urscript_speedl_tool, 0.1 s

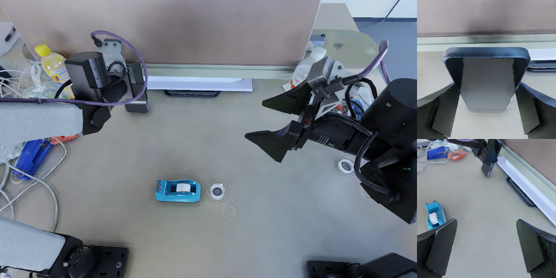R 97 330 222, -88 9 47, 47 0 88, 86. L -250 446 431, 4 40 92, 100 3 -5, 77. Camera 545, -2 88 47, 100 2 0

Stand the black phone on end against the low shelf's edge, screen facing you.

speedl(in_tool([-0.003, 0.002, -0.003, 0.00, 0.00, 0.00]), a=5) # right
rq_move(0) # right
speedl(in_tool([0.004, 0.000, 0.002, 0.00, 0.00, 0.00]), a=5) # left
rq_move(103) # left
